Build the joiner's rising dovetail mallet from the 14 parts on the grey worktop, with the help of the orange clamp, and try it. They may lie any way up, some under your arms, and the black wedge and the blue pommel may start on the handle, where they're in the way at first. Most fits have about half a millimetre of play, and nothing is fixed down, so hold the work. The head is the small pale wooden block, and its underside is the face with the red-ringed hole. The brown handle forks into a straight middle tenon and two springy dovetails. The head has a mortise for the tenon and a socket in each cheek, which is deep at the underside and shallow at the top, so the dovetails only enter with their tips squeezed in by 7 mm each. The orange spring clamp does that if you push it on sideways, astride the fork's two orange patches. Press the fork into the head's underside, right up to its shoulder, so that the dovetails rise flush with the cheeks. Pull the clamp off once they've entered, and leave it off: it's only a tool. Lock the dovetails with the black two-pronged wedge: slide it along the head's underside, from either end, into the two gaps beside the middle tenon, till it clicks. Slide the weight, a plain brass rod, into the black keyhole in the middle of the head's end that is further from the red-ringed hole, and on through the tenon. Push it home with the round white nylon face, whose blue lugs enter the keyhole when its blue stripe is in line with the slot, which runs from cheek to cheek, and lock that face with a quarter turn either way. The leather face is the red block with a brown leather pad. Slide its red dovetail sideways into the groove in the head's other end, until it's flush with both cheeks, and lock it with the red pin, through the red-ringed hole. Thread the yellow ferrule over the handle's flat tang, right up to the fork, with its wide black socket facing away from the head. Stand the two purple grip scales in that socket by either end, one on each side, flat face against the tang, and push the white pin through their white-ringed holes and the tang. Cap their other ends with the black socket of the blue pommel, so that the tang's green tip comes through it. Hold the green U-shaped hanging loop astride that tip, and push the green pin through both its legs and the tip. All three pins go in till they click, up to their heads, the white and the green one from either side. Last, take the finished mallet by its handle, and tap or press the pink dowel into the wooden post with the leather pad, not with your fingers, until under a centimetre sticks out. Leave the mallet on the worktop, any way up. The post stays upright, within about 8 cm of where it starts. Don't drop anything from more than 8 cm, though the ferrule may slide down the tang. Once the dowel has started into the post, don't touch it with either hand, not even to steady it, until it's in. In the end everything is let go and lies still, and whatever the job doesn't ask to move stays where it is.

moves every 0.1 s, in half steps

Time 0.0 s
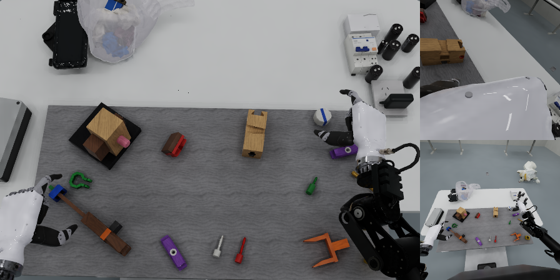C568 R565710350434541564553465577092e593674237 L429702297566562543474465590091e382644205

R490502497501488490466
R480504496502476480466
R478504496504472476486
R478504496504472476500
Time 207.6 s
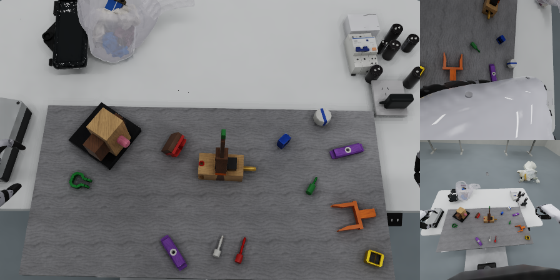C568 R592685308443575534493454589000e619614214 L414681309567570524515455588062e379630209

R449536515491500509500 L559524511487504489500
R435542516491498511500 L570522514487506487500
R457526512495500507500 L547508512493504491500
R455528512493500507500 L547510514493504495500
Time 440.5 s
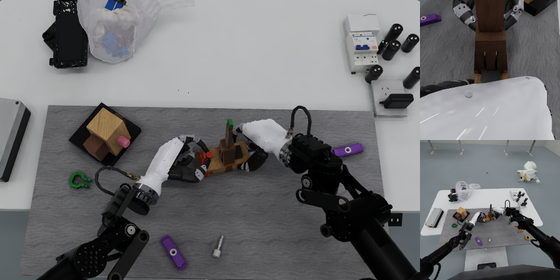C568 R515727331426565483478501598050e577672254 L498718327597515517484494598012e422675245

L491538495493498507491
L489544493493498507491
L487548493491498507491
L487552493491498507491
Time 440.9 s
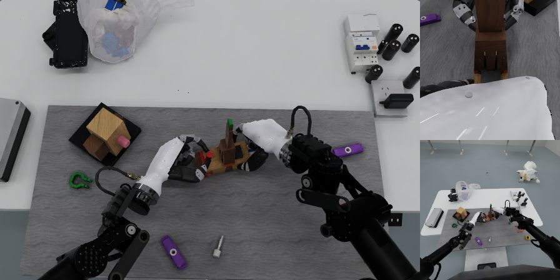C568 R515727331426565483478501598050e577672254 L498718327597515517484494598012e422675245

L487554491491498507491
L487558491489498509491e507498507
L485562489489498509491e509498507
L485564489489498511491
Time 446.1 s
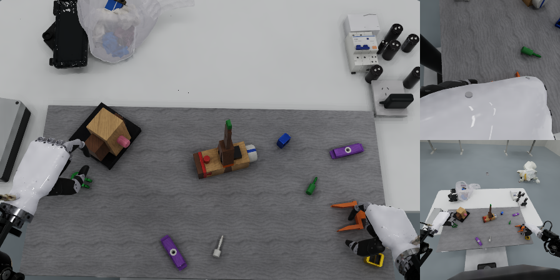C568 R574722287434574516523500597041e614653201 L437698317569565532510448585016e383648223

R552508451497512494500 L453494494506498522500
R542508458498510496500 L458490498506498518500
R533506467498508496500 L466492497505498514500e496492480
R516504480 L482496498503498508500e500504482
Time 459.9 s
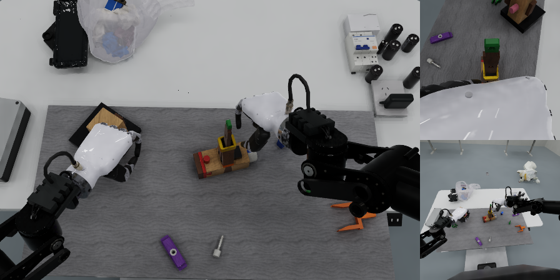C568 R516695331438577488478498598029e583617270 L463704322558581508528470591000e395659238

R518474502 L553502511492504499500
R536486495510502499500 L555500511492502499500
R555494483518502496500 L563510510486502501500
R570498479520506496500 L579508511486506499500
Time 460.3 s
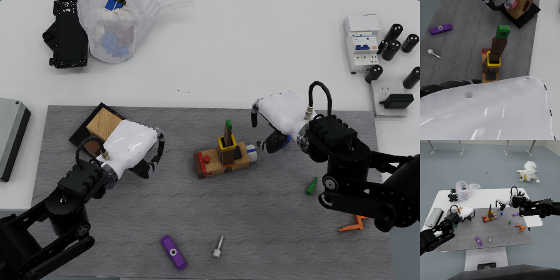C568 R524692330439579496479489597029e589614266 L475706324557582500530479593000e402662245

R545498486512504497500 L557500511492504499500
R545502484512504497500e524486480 L557504509492502499500
R556502479520504496500 L563514508486502501500
R570508473522504494500 L579514509484504501500
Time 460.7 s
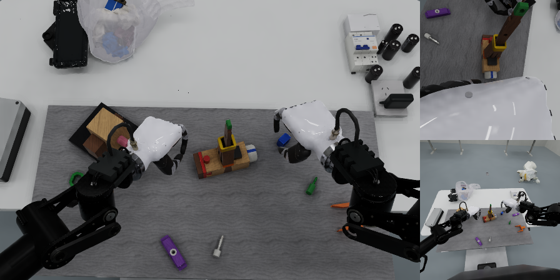C568 R535692326441580508481477595029e596612260 L486709325556582492531488594000e411665252

R568508474522506494500 L567514510490504501500
R572512471522508494500 L557518505492504499500
R564512472520506494500 L543522504492502501500
R564512472518506494500 L526524502
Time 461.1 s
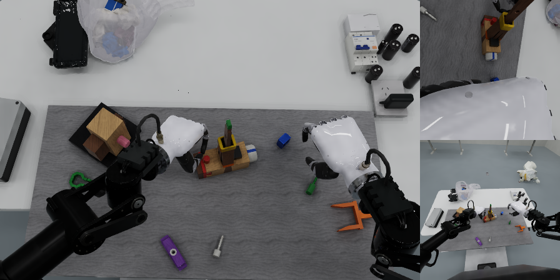C568 R548692321445580523482462591029e603614254 L495713327556582486533494594000e420665257

R560510474518506494500 L512524499
R556510475516508497500e535528465 L502524500
R540510480512506497500e533532465 L502522498
R535508485508506497500 L502512498
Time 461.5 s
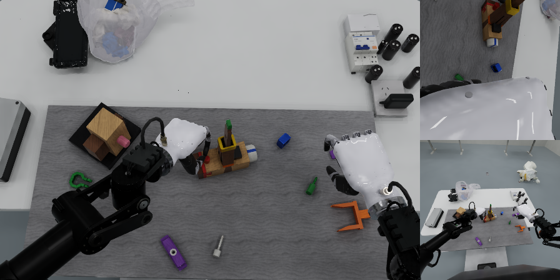C568 R557694317448578534484452586029e609618247 L496717327556582486533494594000e422666257

R527506489508504497500 L502504498
R525504492506504497500
R525506492504506498500
R519504492504504500500e521534462 Le495490509
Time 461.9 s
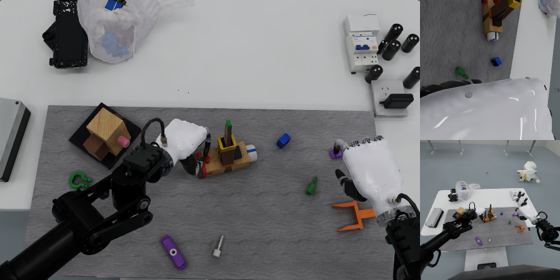C568 R561694316450577539484448584029e614624240 L496718326556582485533494594000e422666257

R515506493504504500500 Le495490509
R513506493 L495494509
R514504495502502498500
R512502497504502498500
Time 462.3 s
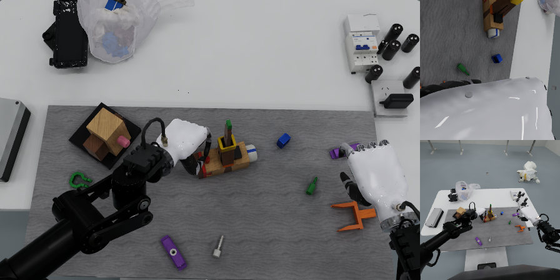C568 R563694315451577541485446583030e616627236 L496718327556582486533494594000e422665258

R512502497
R510504497
hold
hold
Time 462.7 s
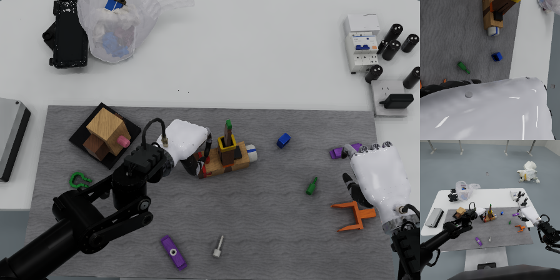C568 R564694314451577542485446583030e617629235 L496718327556582486533494594000e422665258

hold
L502508500
L504516502
L506516499
L506512497
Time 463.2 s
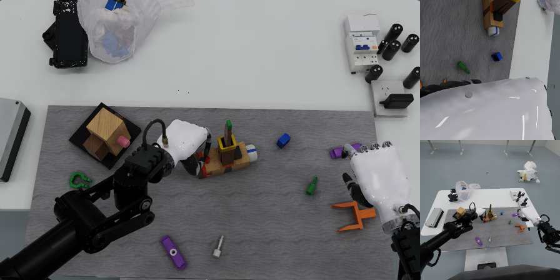C568 R564694314452577542485446583030e617629235 L496720327556582487533493594000e423665258

L501512494
L499516490496500502500
L495520488494500505500
L495522488494500505500
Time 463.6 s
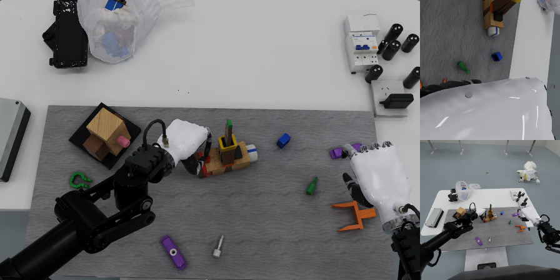C568 R564694314452577542485446583030e617629235 L496720328556582487533493594000e423665258

L493524487494500505500e496494504
L491526487494500505500e496494504
L489530485495502507500
L491530485493502507500
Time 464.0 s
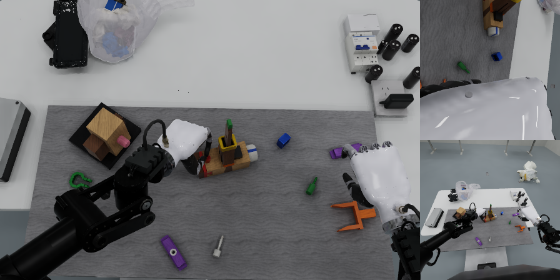C568 R564694314452577542485446583030e617629235 L496720328556582487532493594000e422664259

L488532483493500507500
L486534483493500507500
L486534483493500507500
L488534483493500507500
L488534483493500507500
L488534483493500507500
L488534483493500507500
L488534483493500507500
L488534483493500507500
L488534483493500507500
L488534483493500507500
L488534483493500507500
L488534483493500507500
L488534483493500507500
L488534483493500507500
L488534483493500507500
L488534483493500507500
L495506488496500502500
L504478496500500498500
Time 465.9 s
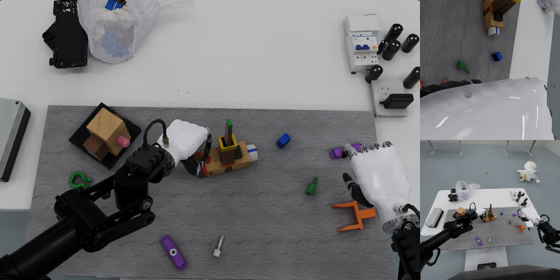C568 R564694314452577542485446583030e617629235 L496719327556582486533494594000e422664259

L489472493
L472470497
L464484497
L472492499
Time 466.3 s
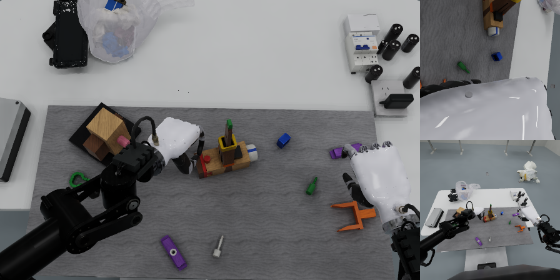C568 R564694314452577542485446583030e617629235 L492714326556582487533493594000e417663258

L484496498
L488496497
L490496497
L490496497
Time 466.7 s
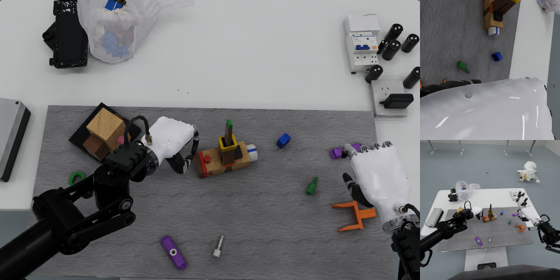C568 R564694314452577542485446583030e617629235 L489713326556582487532493594000e415662257

L489496495
L492496497
L494498497
L498500498
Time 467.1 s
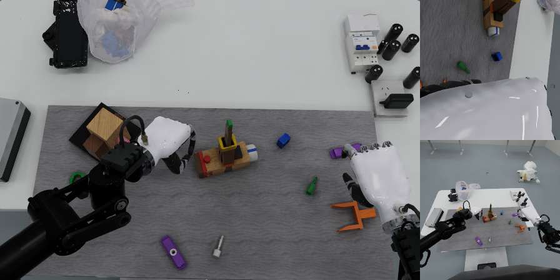C568 R564694314452577542485446583030e617629235 L488712326556582487532493594000e413661257

hold
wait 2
L495508470500512504533
L486516441503524510533
L482518439505522510522
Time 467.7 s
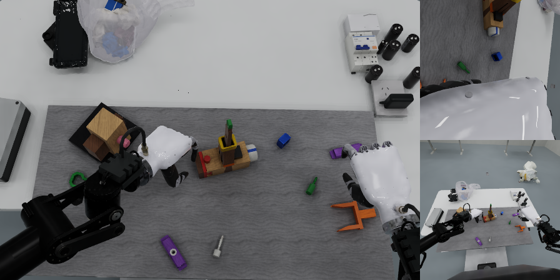C568 R564694314452577542485446583030e617629235 L488714320552583483541493591025e410661255

L479516442505522510505
L482518435505524510500
L480516442503522510500
L480516440503522508500
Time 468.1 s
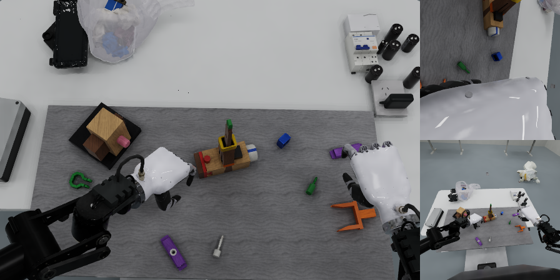C568 R564694314452577542485446583030e617629235 L484717307542588477558493582027e403658251

L480516436505524510500
L482516439505522510500
L482514441505522508500
L482514441505522508500
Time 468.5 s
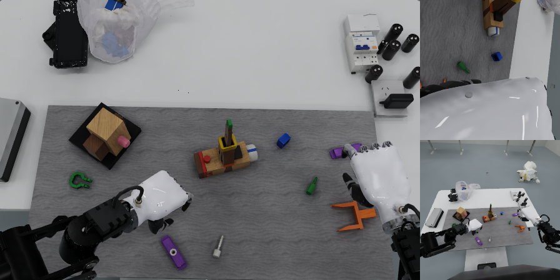C568 R564694314452577542485446583030e617629235 L481720294532591475571494570027e398656247

L483514447503518508500
L491510465501512506500
L493508471500512504500
L493506472502512504500
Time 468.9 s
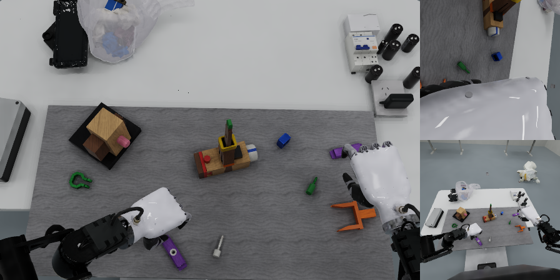C568 R564694314452577542485446583030e617629235 L479722287526593473578497563027e395654246

L494504476502508504500
L494504480502506502500
L495504484500506502500
L497504486
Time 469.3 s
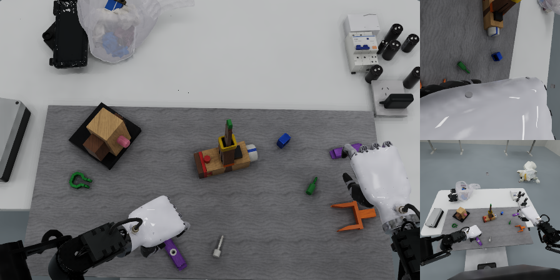C568 R564694314452577542485446583030e617629235 L478723283523593473581497559027e394653245

L499502488500504502500
L497502488502506502500
L497504488
L497504488500504502500
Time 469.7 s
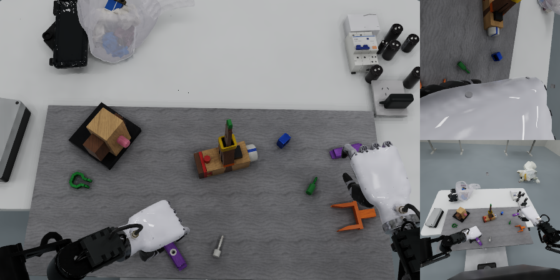C568 R564694314452577542485446583030e617629235 L477724281521594473582498557027e393652244

L499502492e499488508
Le499490510
L501494508
hold
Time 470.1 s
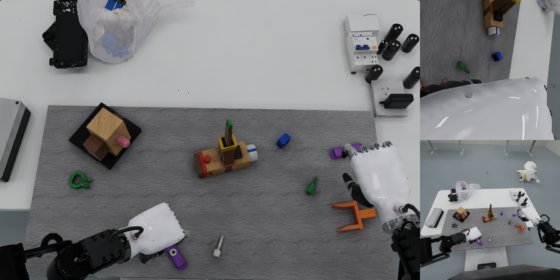C568 R564694314452577542485446583030e617629235 L477724281520594472583499556027e393651245

hold
hold
hold
L502516496
L504528496
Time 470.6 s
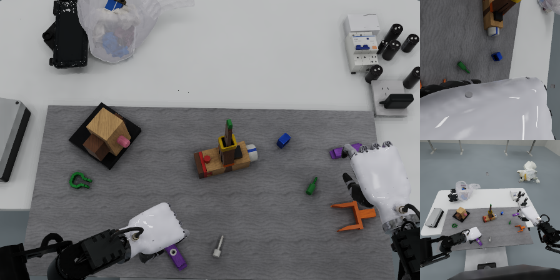C568 R564694314452577542485446583030e617629235 L477726281520594473583498556027e393652245

L505532493
L505518493
L503516494
L504516496
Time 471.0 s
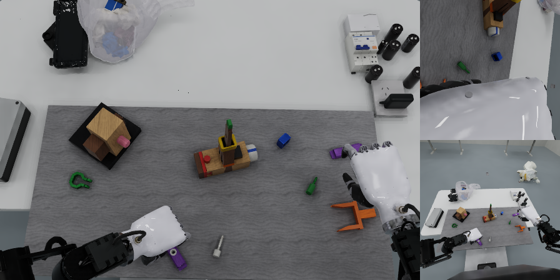C568 R564694314452577542485446583030e617629235 L478729280520594473583498556027e395654245

L504516496e507498513
L504514496e505494516
L503506508
L504508502
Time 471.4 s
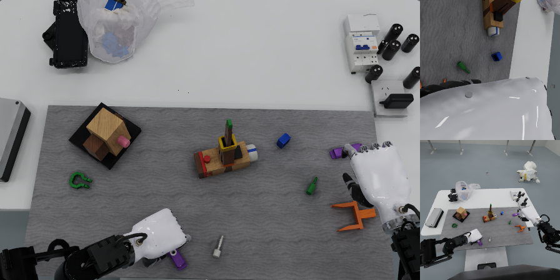C568 R564694314452577542485446583030e617629235 L478732279520594473583498556027e396654247

L504510498
L504508498
L502504498500498498494
L502502498500498498494e503496508
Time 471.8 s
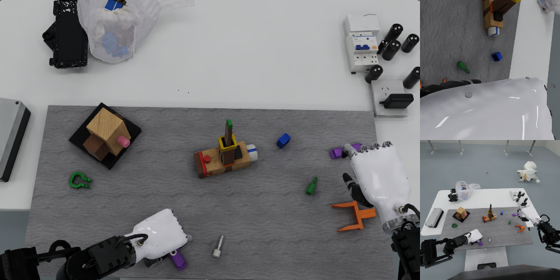C568 R564694314452577542485446583030e617629235 L478733279521594473583498556027e396654247

Le503494510
L501498506
hold
hold
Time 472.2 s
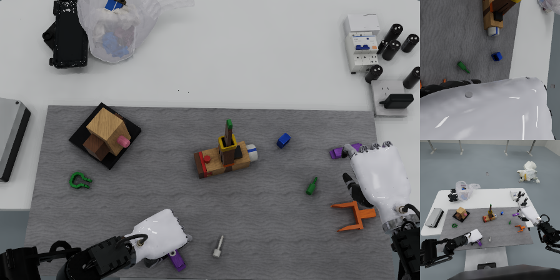C568 R564694314452577542485446583030e617629235 L478733279521594473582497557026e396654248

hold
L500504498
L500502500500500500476
L502500500500500500476
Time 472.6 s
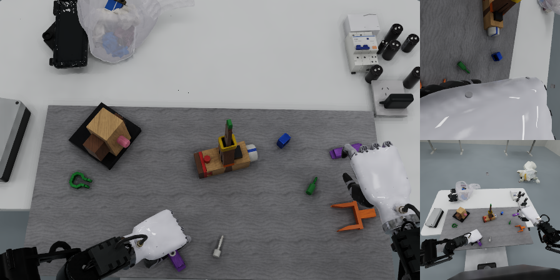C568 R564694314452577542485446583030e617629235 L478734279521594473582498557020e396653248

L502500500500500500484
L502500500500500500484
L500500500500500500484
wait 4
L500472500
L500444500
L504432520497494488490
